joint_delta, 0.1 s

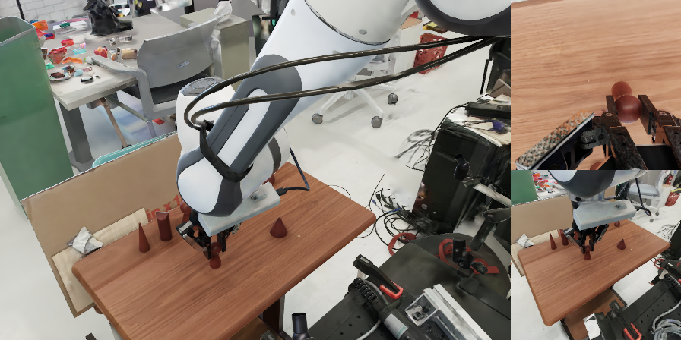R joints 14 22 -1 -129 -2 152 19, 531 122 80, 2 0 -100, 8 100 0, 28. Camera 25 443 713, 61 -51 -60, -64 -77 0

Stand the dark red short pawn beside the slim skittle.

R485487475559521416554473
